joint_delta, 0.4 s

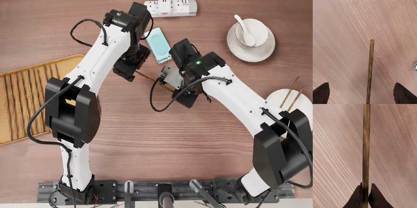R joints 31 100 74 -56 -5 -29, 291 -61 94, 7 13 -99, 85 -53 -1, 5. L joints -24 121 106 -75 1 -81, 377 96 107, -2 0 -100, 86 -51 -1, 68. Camera 16 18 889, 30 1 -95, -1 -100 -1

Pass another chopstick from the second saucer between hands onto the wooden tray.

R507506520492497492495 L480502476522503469490
